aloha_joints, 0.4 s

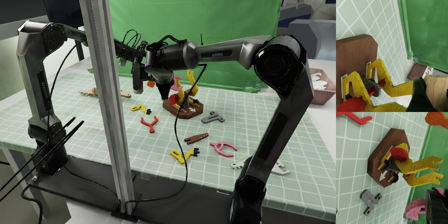R joints 75 85 -65 -55 60 -10, 242 -5 231, 78 15 -61, 57 24 78, 11. L joints -8 97 -70 -67 30 -19, 462 129 203, 66 -54 -52, 49 -21 84, 24. Camera -390 -207 531, 81 25 -54, 29 -96 0
[-0.141, 1.696, -1.226, -1.176, 0.517, -0.330, 0.24, 1.306, 1.491, -1.136, -0.963, 1.046, -0.178, 0.11]

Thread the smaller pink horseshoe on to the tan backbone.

[-0.141, 1.696, -1.226, -1.176, 0.517, -0.330, 0.00, 1.278, 1.443, -1.151, -1.093, 1.020, 0.181, 0.00]
